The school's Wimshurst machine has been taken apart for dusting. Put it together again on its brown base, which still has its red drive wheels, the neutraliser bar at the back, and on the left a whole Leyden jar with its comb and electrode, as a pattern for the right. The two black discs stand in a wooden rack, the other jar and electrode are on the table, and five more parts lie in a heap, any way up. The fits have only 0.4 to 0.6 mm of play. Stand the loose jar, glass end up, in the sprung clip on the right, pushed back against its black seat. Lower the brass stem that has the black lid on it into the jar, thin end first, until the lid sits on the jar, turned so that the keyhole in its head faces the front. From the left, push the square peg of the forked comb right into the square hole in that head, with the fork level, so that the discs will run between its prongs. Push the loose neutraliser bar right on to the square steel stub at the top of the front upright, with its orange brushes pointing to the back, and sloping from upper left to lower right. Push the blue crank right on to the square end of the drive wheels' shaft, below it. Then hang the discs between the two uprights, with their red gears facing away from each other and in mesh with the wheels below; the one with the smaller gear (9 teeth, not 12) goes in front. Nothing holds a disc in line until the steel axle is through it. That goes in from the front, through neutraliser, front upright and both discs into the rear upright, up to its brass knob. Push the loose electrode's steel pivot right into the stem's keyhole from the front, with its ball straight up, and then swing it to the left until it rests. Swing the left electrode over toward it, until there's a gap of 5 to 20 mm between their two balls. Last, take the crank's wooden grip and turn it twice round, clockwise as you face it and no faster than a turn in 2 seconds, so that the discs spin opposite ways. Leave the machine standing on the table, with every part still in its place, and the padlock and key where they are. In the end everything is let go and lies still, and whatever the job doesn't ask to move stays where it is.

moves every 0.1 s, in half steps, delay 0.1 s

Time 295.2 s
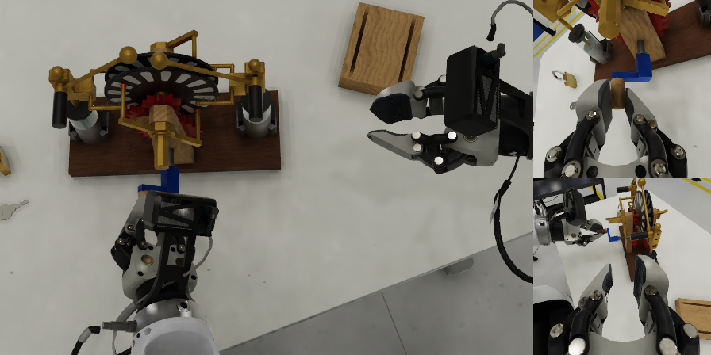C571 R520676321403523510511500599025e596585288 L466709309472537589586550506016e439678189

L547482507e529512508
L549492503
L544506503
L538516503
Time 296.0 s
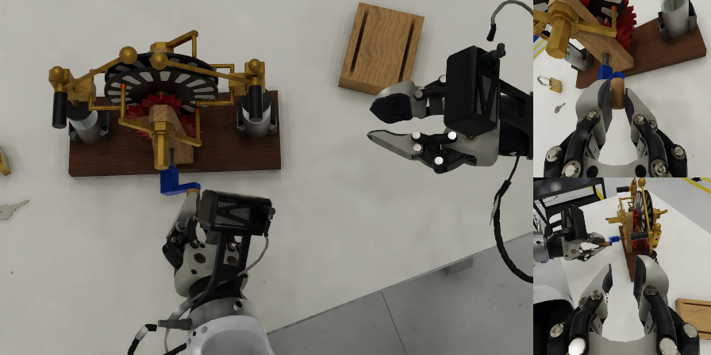C571 R520676321403523510511500599025e596585288 L480712310473536589587549506016e448681192

L496536500
L489536500
L478532500
L472528499
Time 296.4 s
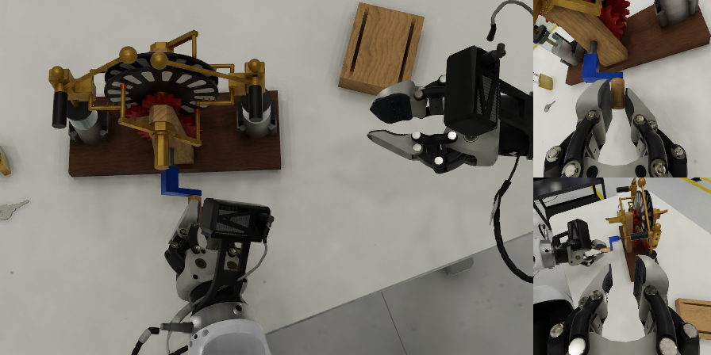C571 R520676321403523510511500599025e596585288 L479719310473536589587549506016e449682192

L466518499
L464510498
L461500499
L460492498
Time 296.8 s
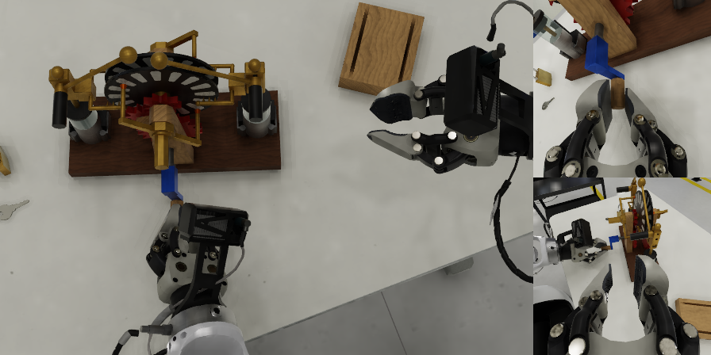C571 R520676321403523510511500599025e596585288 L473722310473536589587549506016e447681191

L462482497
L466474499
L477466499
L483462499
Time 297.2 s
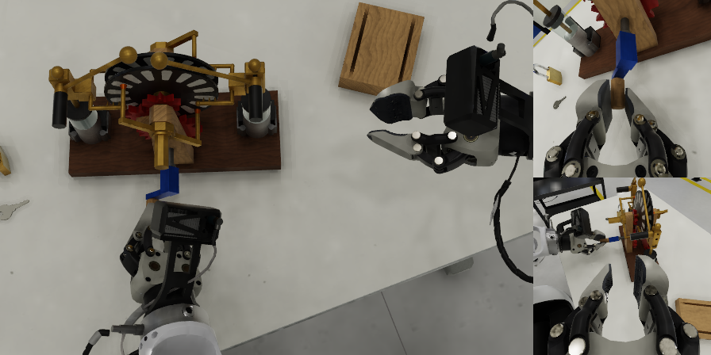C571 R520676321403523510511500599025e596585288 L466719309473537589587549506016e442679189

L493458501
L502456501
L512458503e505502498
L522460505e511504500
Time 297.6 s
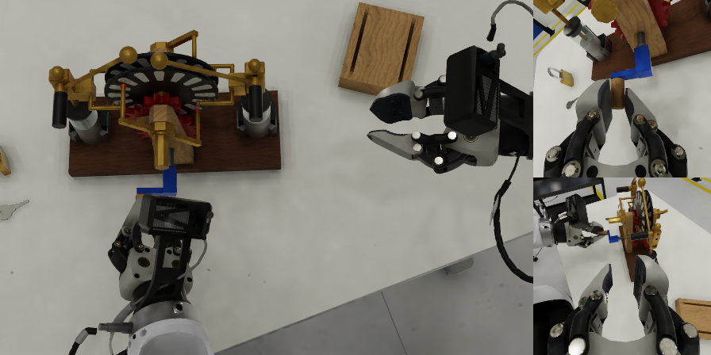C571 R520676321403523510511500599025e596585288 L465712309473537589587550506016e440679188

L531466504
L540472504
L544482503
L548492505
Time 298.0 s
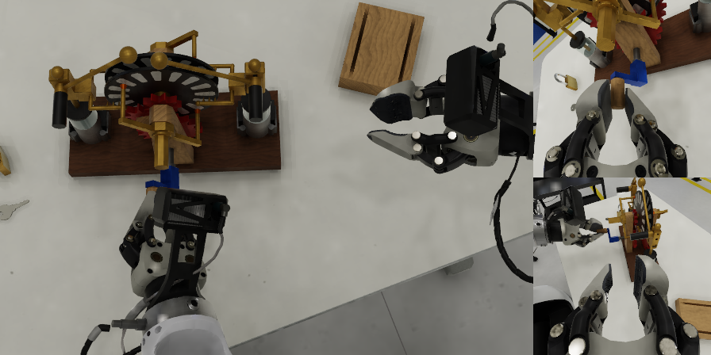C571 R520676321403523510511500599025e596585288 L469708309472537589586550507016e442679189

L546506504
L540514504
L531524504
L525530502
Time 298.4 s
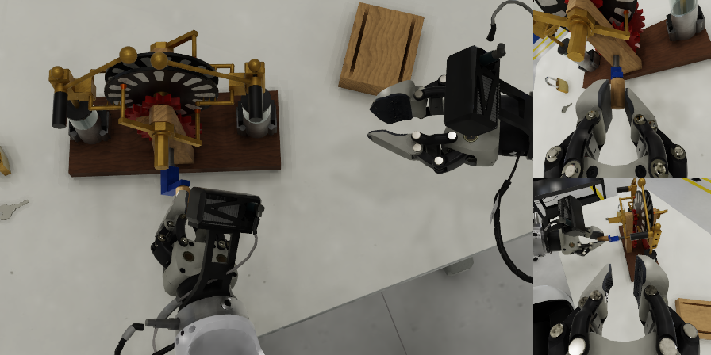C571 R520676321403523510511500599025e596585288 L478709310473536589587549506016e447681191

L514534502
L508536501
L497536501
L491530501
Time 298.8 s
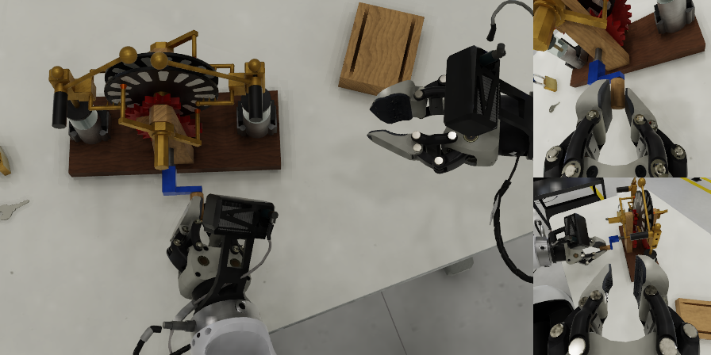C571 R520676321403523510511500599025e596585288 L480716310473536589587549506016e450682192

L492520499
L491514501
L489514500
L487512499
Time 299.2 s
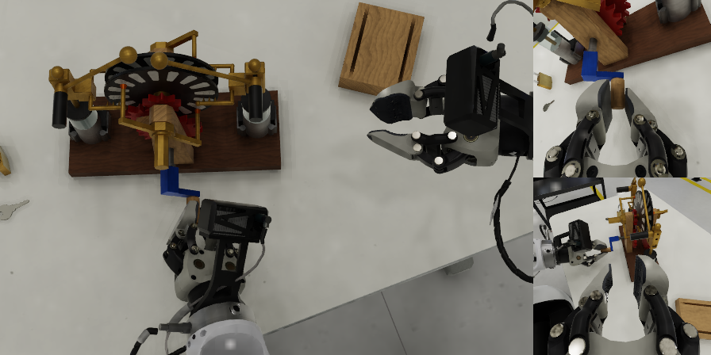C571 R520676321403523510511500599025e596585288 L479719310473536589587549506016e450682191

L489510500
L487508499
L486508498
L486506498
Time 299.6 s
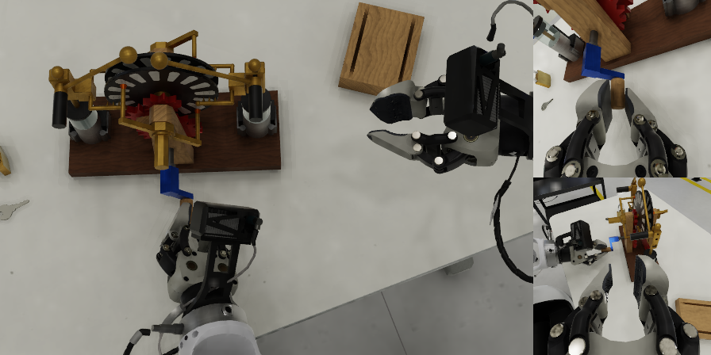C571 R520676321403523510511500599025e596585288 L476722310473536589587549506016e450682191

L489502500
L496500500
hold
hold
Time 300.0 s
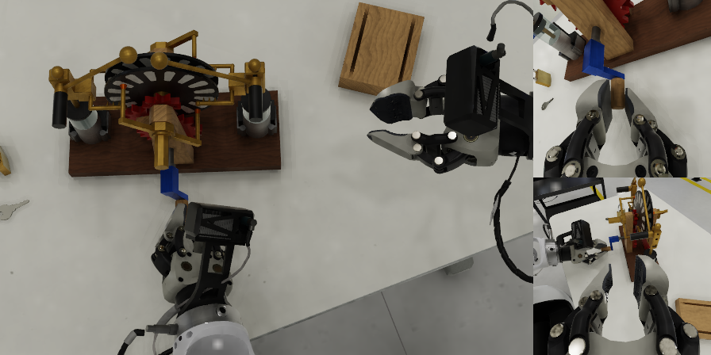C571 R520676321403523510511500599025e596585288 L475722310473536589587549506016e449682191

hold
L500500500500500500514
L500500500500500500513
L500500500500500500511
hold
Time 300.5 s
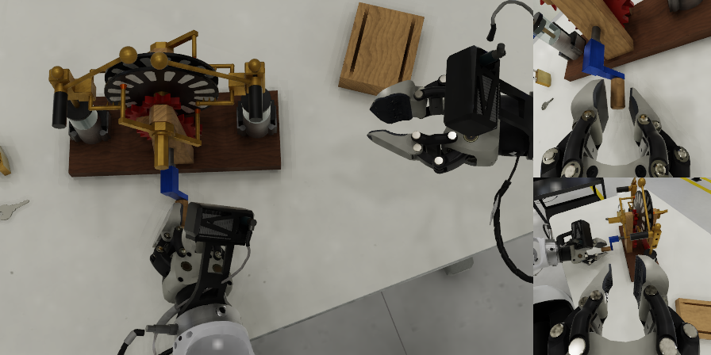C571 R520676321403523510511500599025e596585288 L475722310473536589587549506027e449682191

hold
hold
L509490473
L515480448
L508468434504510491500
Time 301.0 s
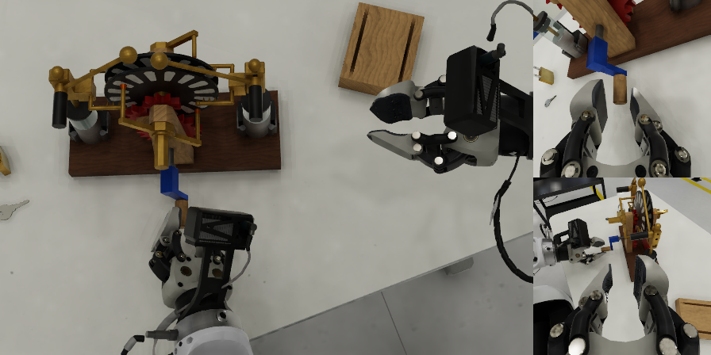C571 R520676321403523510511500599025e596585288 L476720307473536589587550507028e447681188

L491460433507520483500
L465460449508526482500
L454464464508528480500
L447462471510526480500
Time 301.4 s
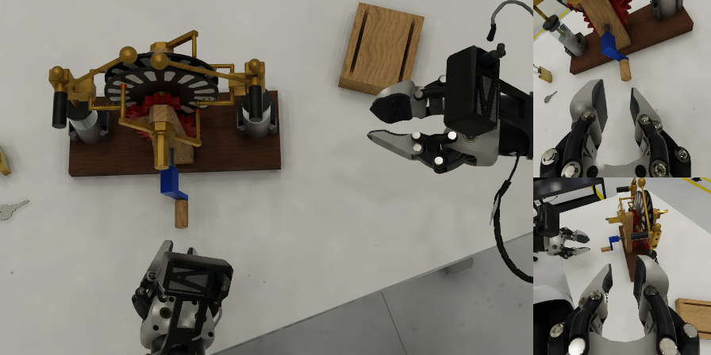C571 R520676321403523510511500599025e596585288 L473712296492534594593537494028e435674175

L449464472510528480500
L451466473510528480500
L448466474510526480500
L449468472510526480500
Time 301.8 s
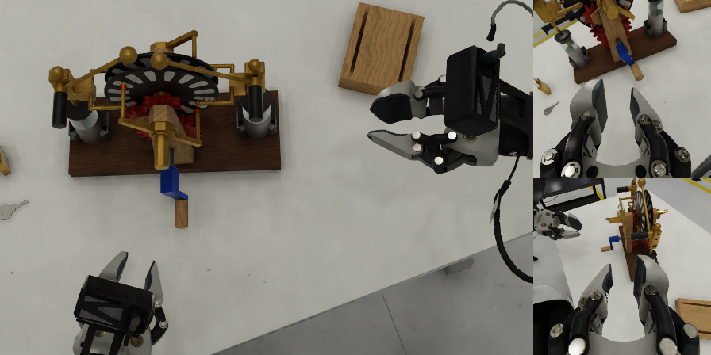C571 R520676321403523510511500599025e596585288 L464704290518525595595522477028e421662167

L446470473508526480500
L448470474508528480500
L447468476510526482500
L446468478510526482500
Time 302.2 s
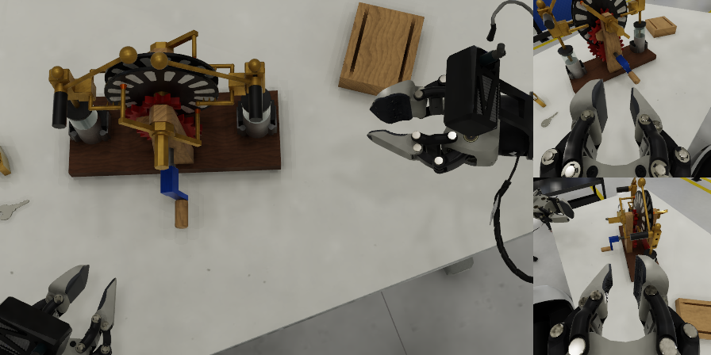C571 R520676321403523510511500599025e596585288 L454697284541513590590508458028e413652166

L448464480510526480500
L454470485510520482500
L463476489508516486500
L480488496502510494500
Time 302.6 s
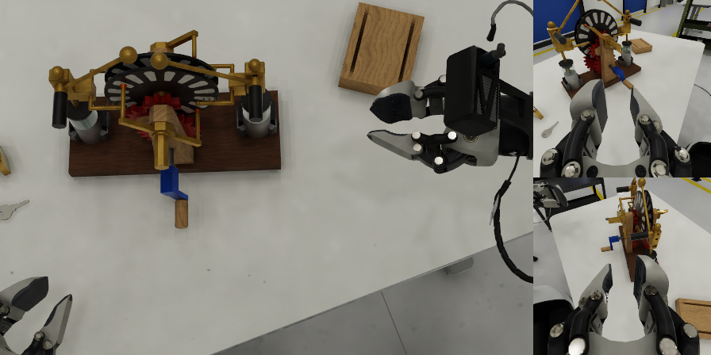C571 R520676321403523510511500599025e596585288 L444690279558499582582499442028e410648168

L490498502
hold
hold
hold
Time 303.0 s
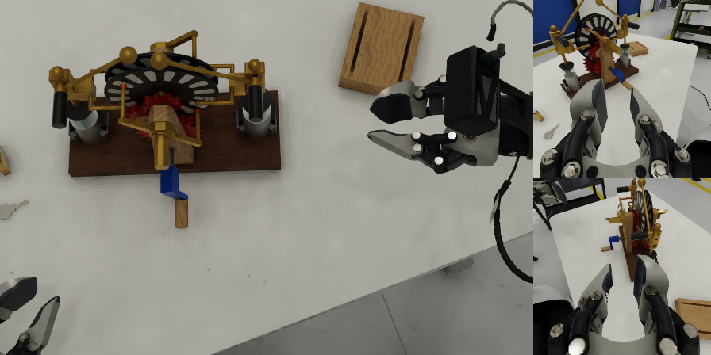C571 R520676321403523510511500599025e596585288 L442690279560498580580499440028e409648169

hold
hold
hold
hold
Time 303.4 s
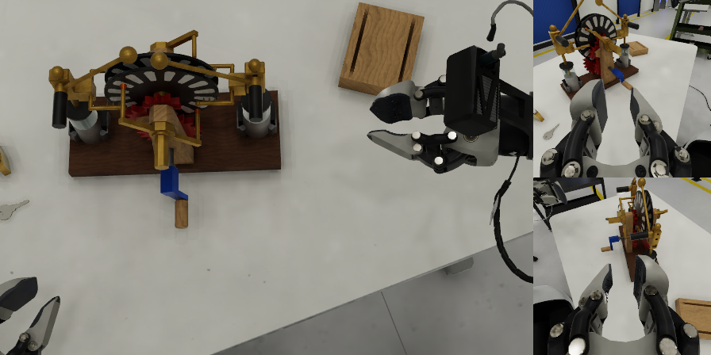C571 R520676321403523510511500599025e596585288 L442690279560498580580499440028e409648169

hold
hold
hold
hold
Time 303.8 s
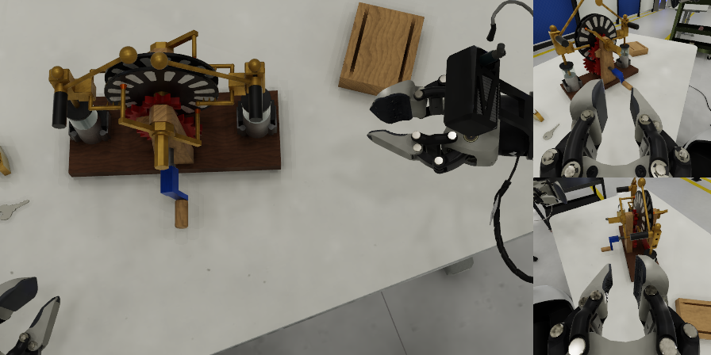C571 R520676321403523510511500599025e596585288 L442690279560498580580499440028e409648169

hold
hold
hold
hold
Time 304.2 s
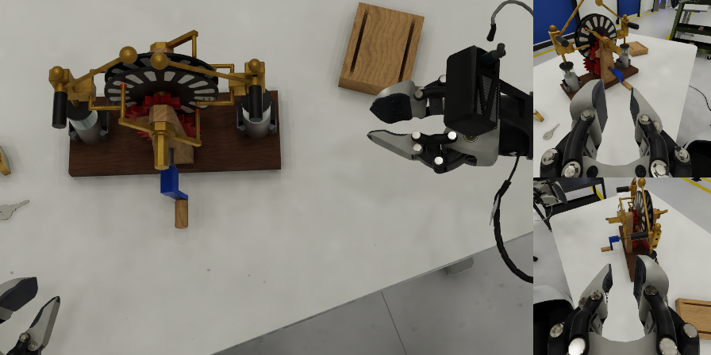C571 R520676321403523510511500599025e596585288 L442690279560498580580499440028e409648169

done
